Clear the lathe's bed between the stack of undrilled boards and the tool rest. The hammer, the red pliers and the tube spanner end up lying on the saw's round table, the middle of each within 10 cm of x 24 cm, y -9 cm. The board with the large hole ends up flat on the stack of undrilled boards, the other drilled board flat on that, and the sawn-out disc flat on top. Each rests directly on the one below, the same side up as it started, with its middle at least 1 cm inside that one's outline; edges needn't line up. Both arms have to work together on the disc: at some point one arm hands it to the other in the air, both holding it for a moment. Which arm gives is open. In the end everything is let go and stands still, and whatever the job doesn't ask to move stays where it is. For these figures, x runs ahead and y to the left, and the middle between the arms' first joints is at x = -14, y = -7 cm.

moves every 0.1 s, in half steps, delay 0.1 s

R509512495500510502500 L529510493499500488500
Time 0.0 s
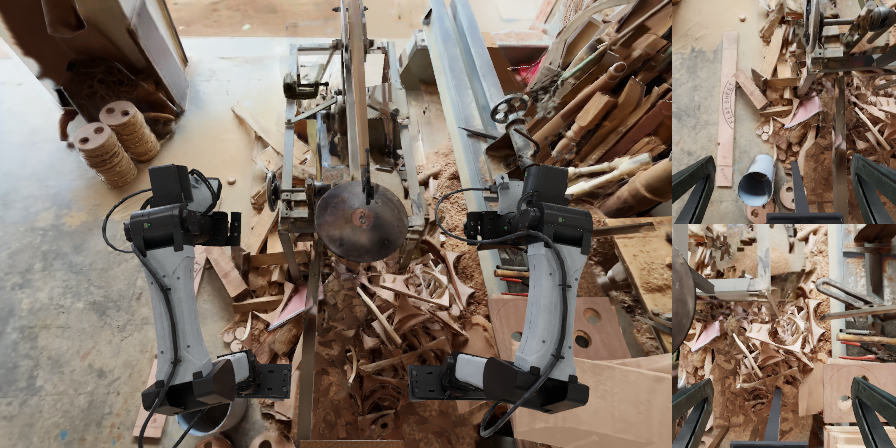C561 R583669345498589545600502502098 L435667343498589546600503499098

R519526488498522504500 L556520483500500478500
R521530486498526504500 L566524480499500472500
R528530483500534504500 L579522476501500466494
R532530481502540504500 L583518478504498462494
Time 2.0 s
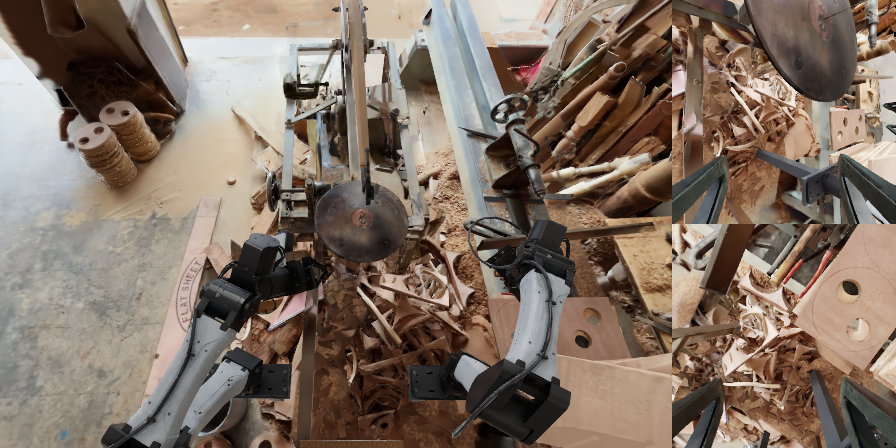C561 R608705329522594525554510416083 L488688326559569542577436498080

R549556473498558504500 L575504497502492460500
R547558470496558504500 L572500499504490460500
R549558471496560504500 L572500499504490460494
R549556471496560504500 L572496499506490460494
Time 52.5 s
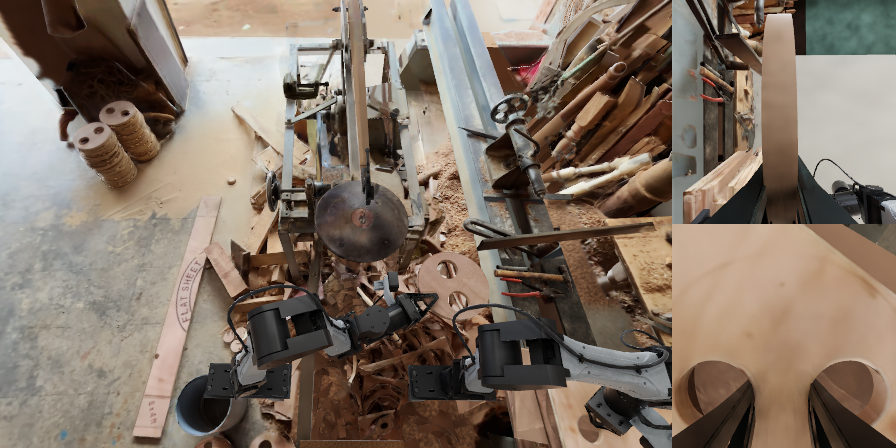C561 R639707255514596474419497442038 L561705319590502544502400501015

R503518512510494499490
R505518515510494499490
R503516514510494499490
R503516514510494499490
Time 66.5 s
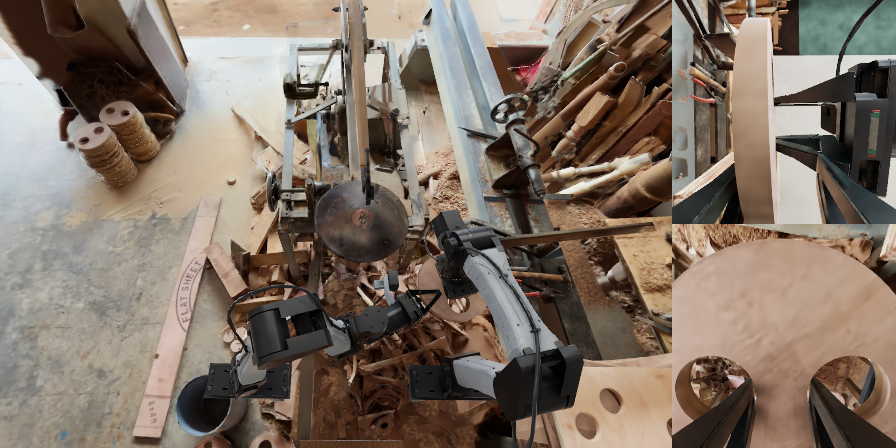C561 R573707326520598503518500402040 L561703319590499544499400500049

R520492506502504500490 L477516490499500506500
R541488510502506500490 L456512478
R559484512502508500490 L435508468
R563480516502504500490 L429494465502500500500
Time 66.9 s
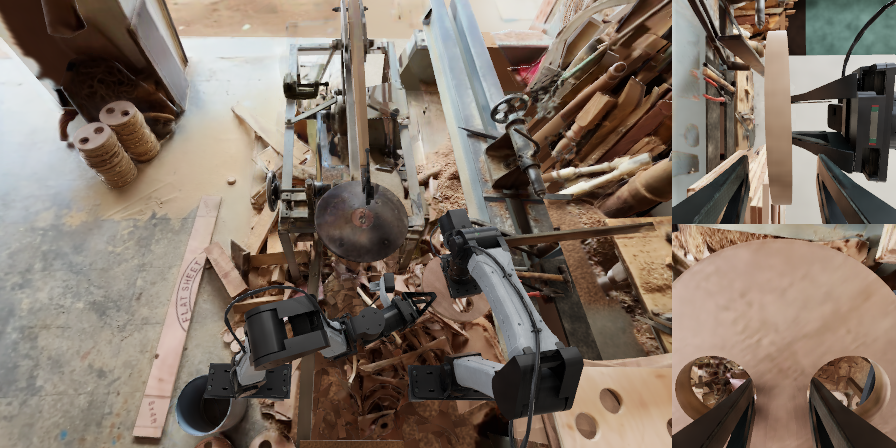C561 R577707326520598502513499401040 L557706318590503544503400501049

R563480518502500500490 L434482474504500500500
R563482518502498500490 L440480478504502502500
R565486514500498500490 L447484487505500507500
R565488514498498500490 L451500491505500515500
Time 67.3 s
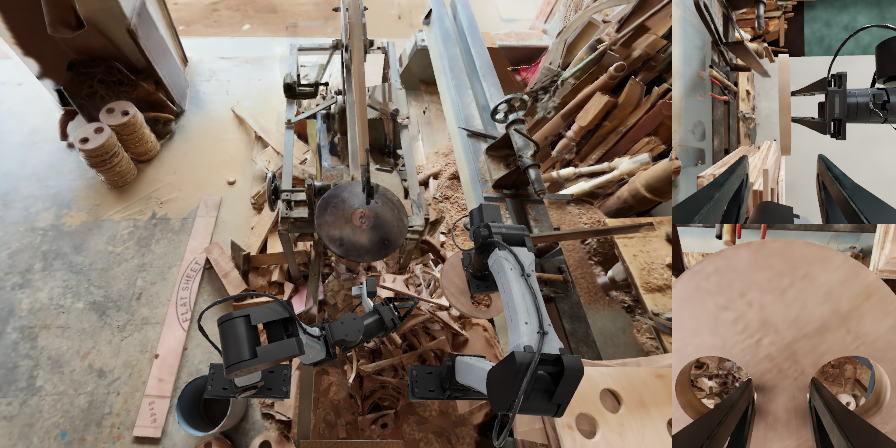C561 R588704327520598502506501400040 L546703314589502545502400500049

R567488513500498500490 L454512496502500520500
R569488513500498500490 L456520500502500524500
R570488507502498500490 L458524502502502524500
R570488507502498502490 L462528500501504526500
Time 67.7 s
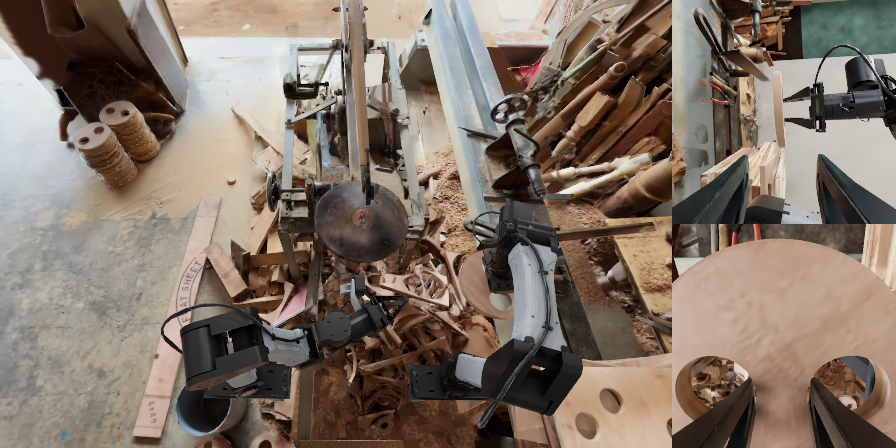C561 R599703326521598500501499400040 L539698314589503546505400497049

R572488503504498502490 L462532500501504528500
R572488501504498502490 L462532498501504530500
R573488497504496500490 L462532498501504530500
R573488495504496500490 L462534500499504532500
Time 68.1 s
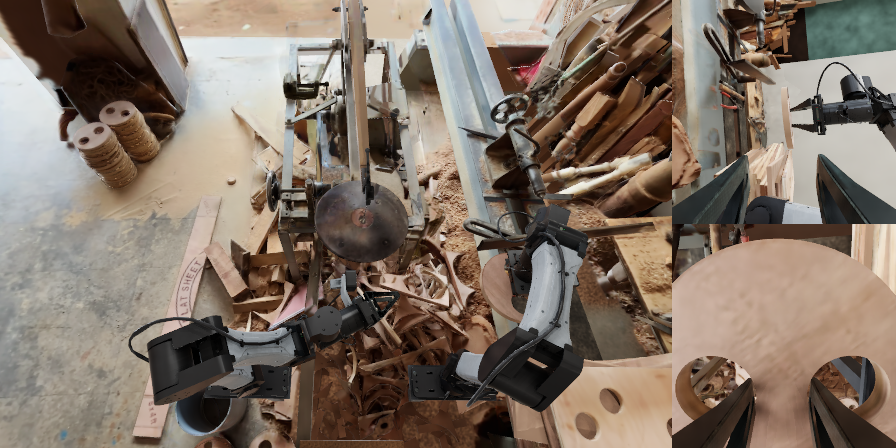C561 R611701323520598498495499400040 L533695316588508547512401494049

R573490491504496500490 L460538502499504532500
R574492487504498500490 L460536502499504534500
R574492483506498501490 L458532502501504534500
R574492479506498501490 L458528502501506534500
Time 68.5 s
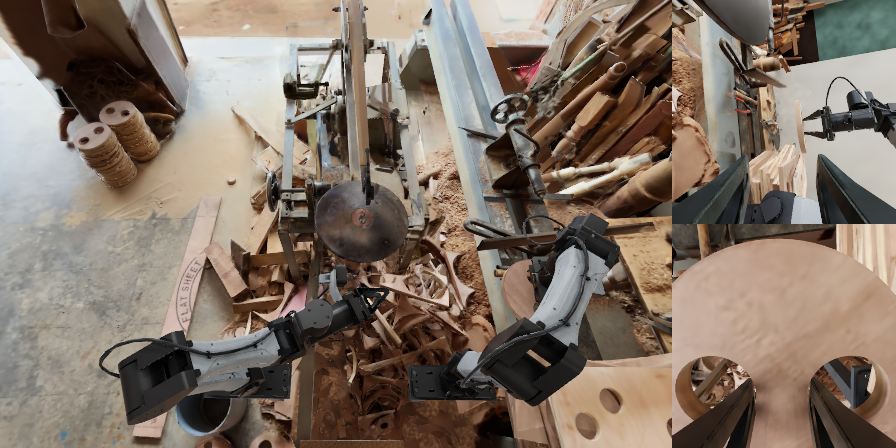C561 R622700318520598496491498400040 L527695318586516548522403492049

R573494475506498499490 L453518506502506536500
R573494471506498499490 L449510507502506536500
R572496467506496499490 L443504509504506541500
R574496465506498499490 L437508508504506543500
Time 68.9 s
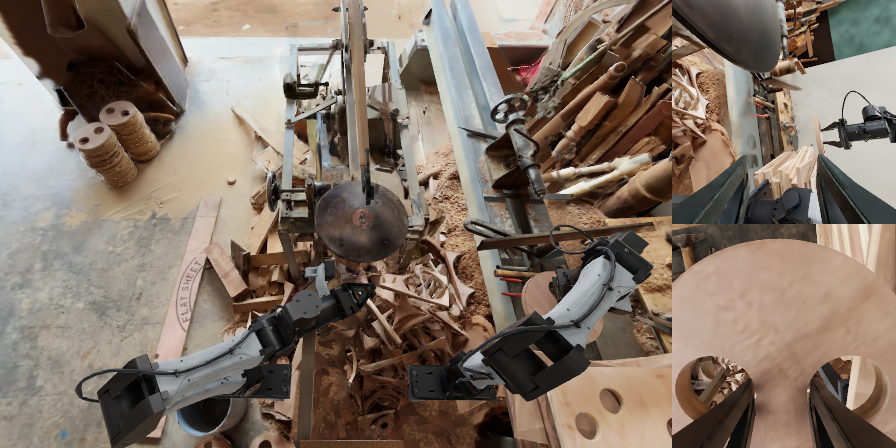C561 R632699309518598494485497401040 L518693321583525550535407488049

R572498461506496497490 L433512508502506546500
R573498457506496497490 L431516505501508548500
R569498452507498495490 L431516503502508546500
R569496448507498495490 L434514500502510546500
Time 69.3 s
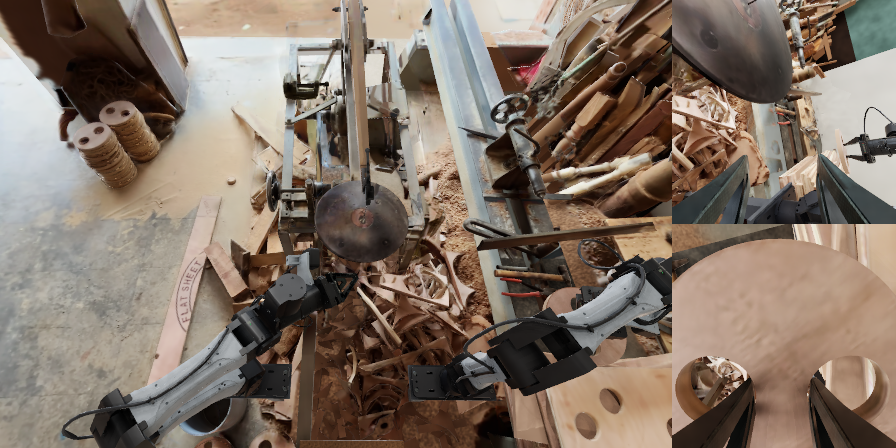C561 R641699299517598493480497402040 L507689325576536554551415485049

R566498444507498495490 L436512498500510542500
R564498442507498495490 L438506500500510540500
R550498465507494495490 L460510494499510530500
R546498464507494495490 L463508492499512528500
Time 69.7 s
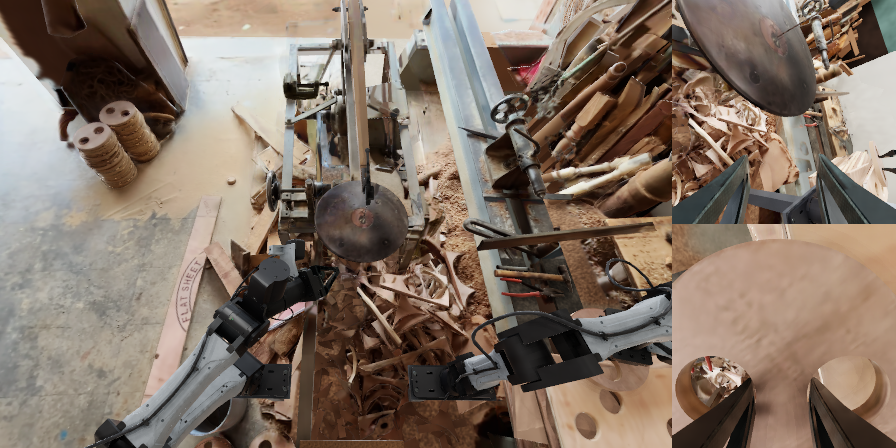C561 R648699287516598493475497403040 L496688328568547556566426483049

R547498454507496493490 L458506496499510530500
R544498464507496493490 L464500499500508524500
R545498452505498492490 L462492500502508522500
R545498448505496492490 L460498502501510526500
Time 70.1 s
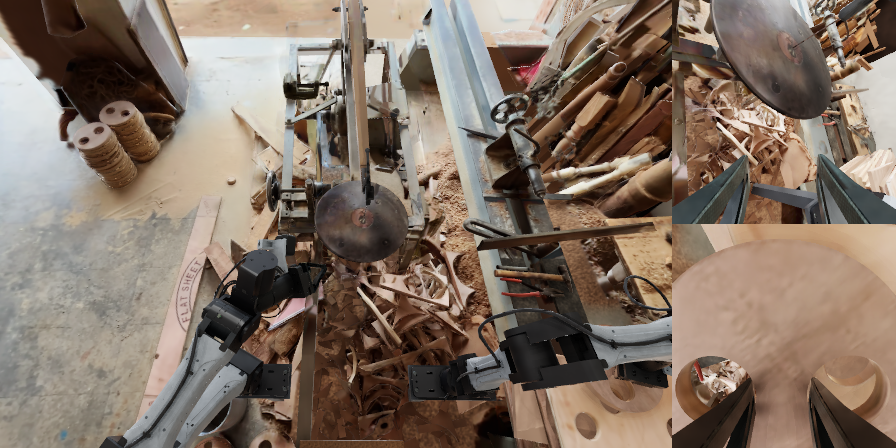C561 R652699278515599492472497404040 L489686329562554557574435481049

R542498460505496492490 L466502503498508522500
R543500446505498492490 L466498503500508522500
R544500442505498492490 L464498500500508524500
R543500452505496492490 L466498503500506520500
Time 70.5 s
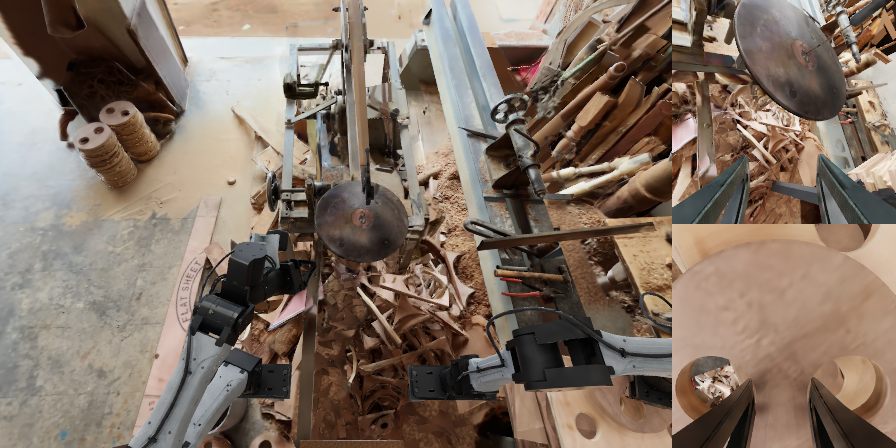C561 R654700269515599492469497405040 L482685331556559559581444479049

R545518448505496490490 L466494503502508522500
R547538452505494490490 L464496502502508522500
R546546456505494490490 L463494504500508522500
R539540472505494492490 L455490508502508524500
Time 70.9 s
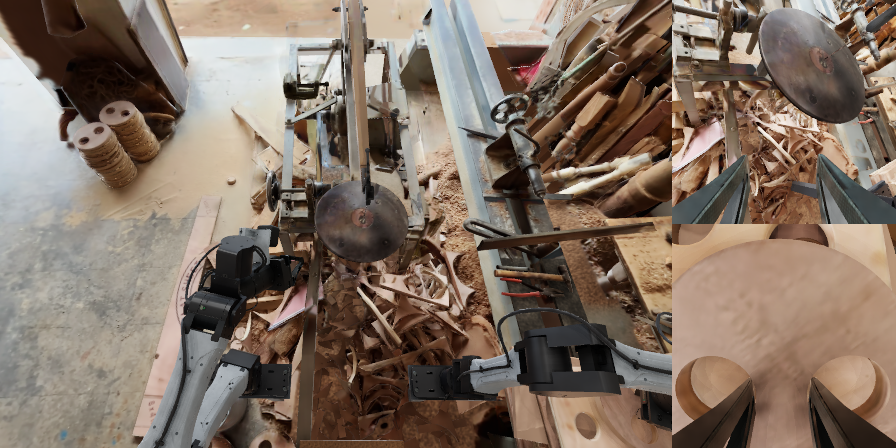C561 R657702259516598492467498406040 L475683333548563561586455478049

R531526491505492494490 L447490511501508528500
R526512503503492492490 L437488512503508532500
R522512504503492494490 L435486512505510535500
R520512506505494494490 L437486512504510537500
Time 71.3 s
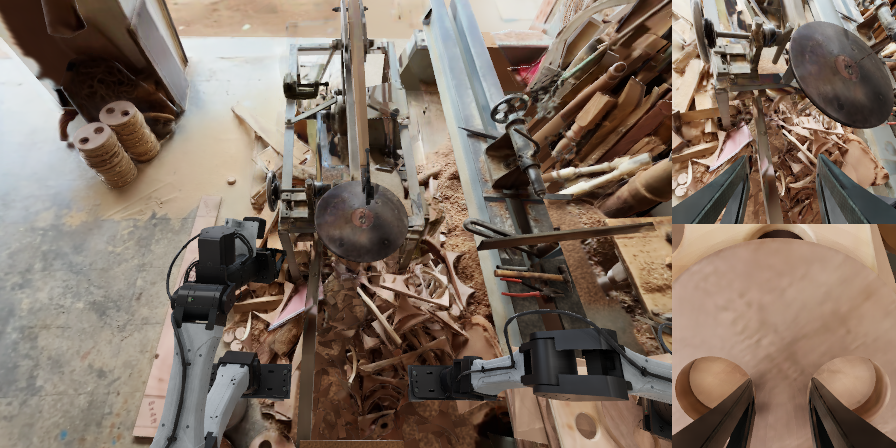C561 R659705256516598492467498406040 L464679336537567564593469479049

R520512506504494496490 L445488511505510533500
R516510506504496496490 L455490510503510528500
R512508503 L459494508502508524500
R506506503 L465496507500506520500
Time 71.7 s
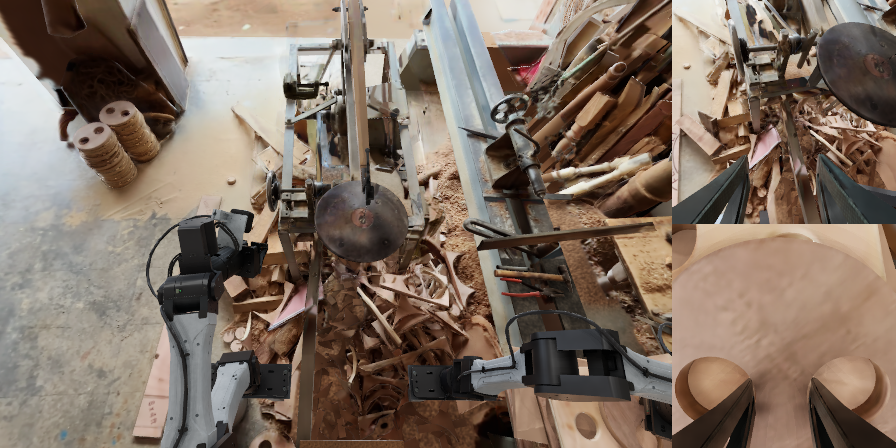C561 R661705256519598494469500405039 L455677339527570566596485477049

R502504500 L471496505498506518500
L478496504499504514500
R496502500 L479498506499504512500
R496502500 L482500504499502510500
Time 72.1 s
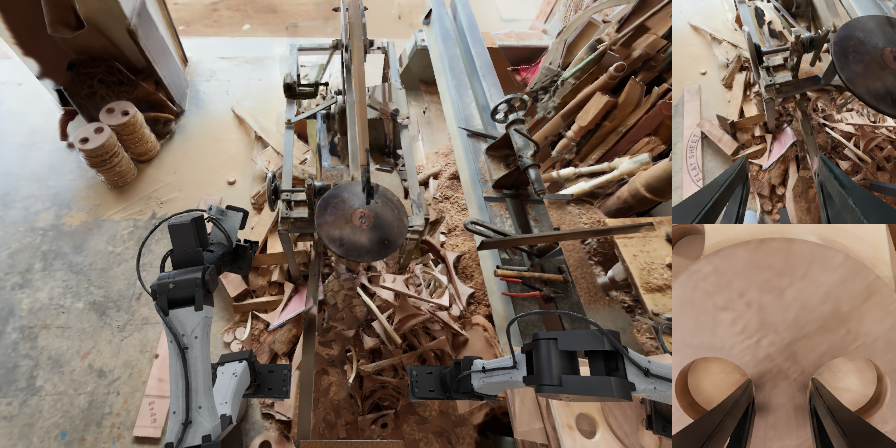C561 R662706257520598495469501405039 L450675340522571567597494475049

R496502500 L482500504497502508500
R496502500 L483498506497502508500
R496502500 L485498507497500506500
R496502500 L492500503
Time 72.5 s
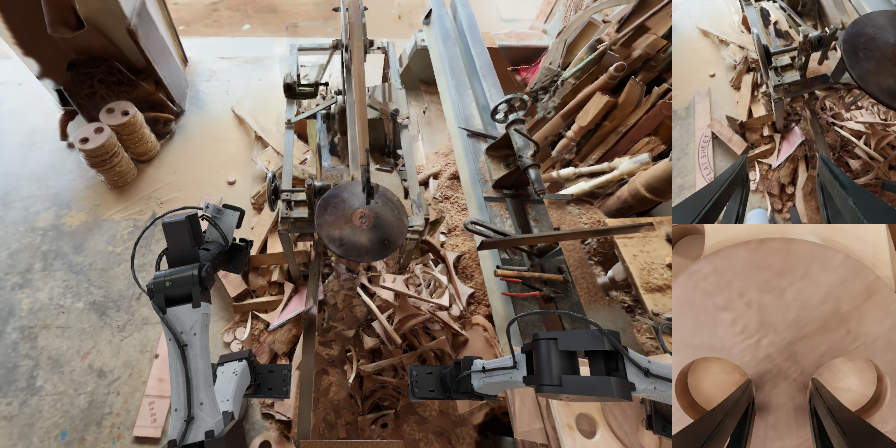C561 R662706257520598495469501405039 L447675341519571568597499474049

R496502500 L496502502
R496502500
R496502500
R496502500
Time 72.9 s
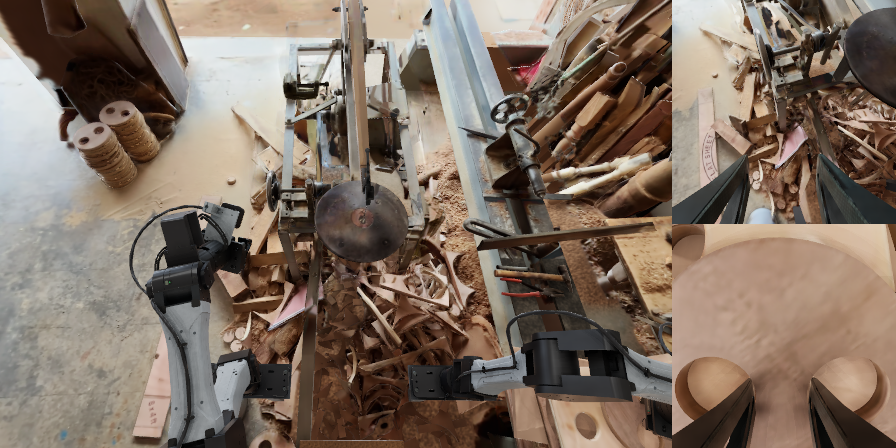C561 R662706257520598495469501405039 L447675341518571568597500474049

R496502500
R496502500
R496502500
hold
hold
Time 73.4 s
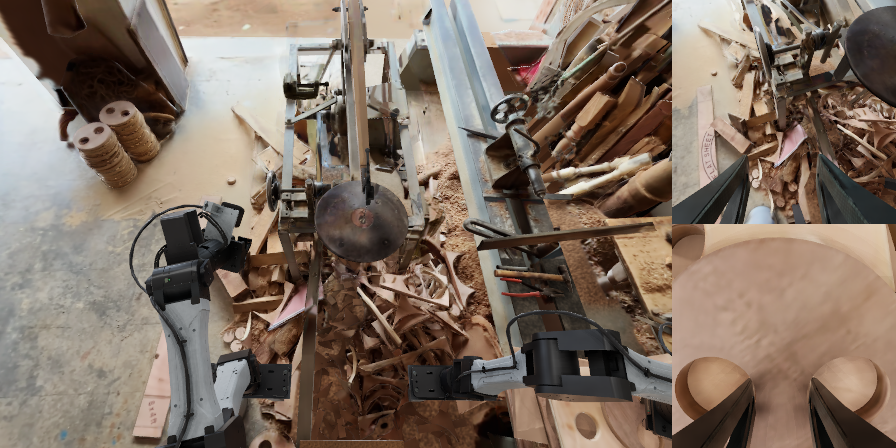C561 R662706257520598495469501405039 L446675341518572567597500474049

hold
hold
R498502500498500502524
R498502500498500502524
R500502498498500502522
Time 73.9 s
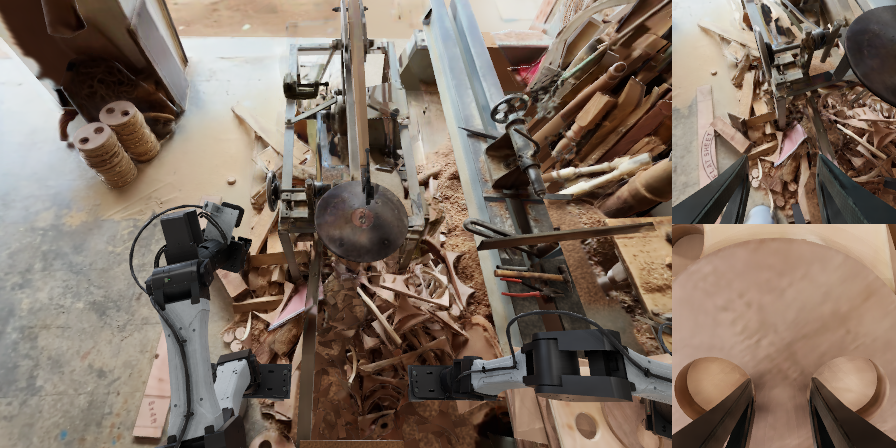C561 R662706257519598495469501405051 L446675341518572567597500474049

R506494499
R508492499
R508492499
R506464501
R502438502
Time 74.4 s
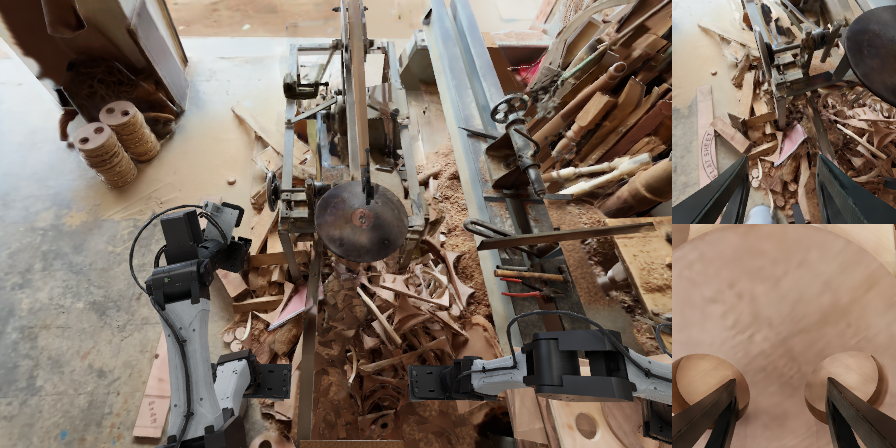C561 R661707256517598494469500405062 L446675341518572567597500474049

R497432532501498492500
R490442561501494490500
R483462571503492494500
R482468579501494490500
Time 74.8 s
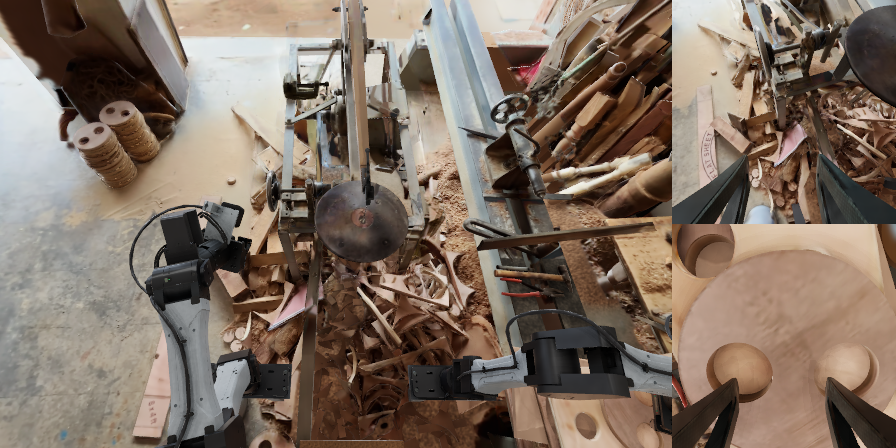C561 R662700261519598494472500404062 L446675341518572567597500474049

R482476579501496488500
R486482561501498488500
R492486565501498486500
R497486568502498482500
